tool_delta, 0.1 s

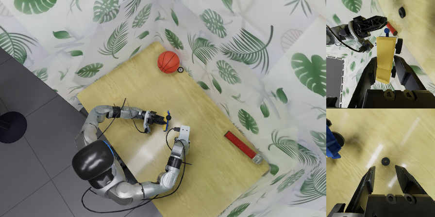R 98 1311 223, 5 91 40, 98 3 -19, 43. L 12 1272 310, 95 -4 -29, 20 80 56, 34. Camera 1370, 0 96 29, 100 0 0

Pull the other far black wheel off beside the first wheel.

R545458462515515497499 L500500500500500500466
